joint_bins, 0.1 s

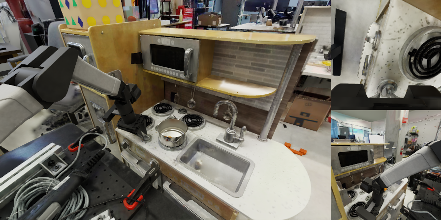R joints 19 162 120 -36 1 -89, 533 130 98, 21 5 -98, 93 30 22, 25. Camera 202 -311 575, 62 57 -54, 66 -75 -4

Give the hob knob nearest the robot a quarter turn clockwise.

128 128 127 129 128 128 0
